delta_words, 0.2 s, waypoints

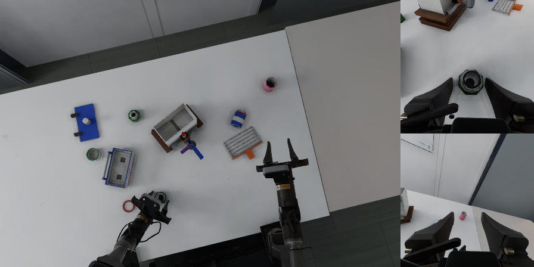R 253 1222 145, -7 15 99, 93 -34 12, 60. L -165 1480 -35, 36 72 60, 86 0 -52, 69. Camera 1499, 0 99 15, 100 0 0

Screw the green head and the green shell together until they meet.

R right 0 tipaway 0 open 1 L right 3 up 3 away 5 tipaway 1 close 1
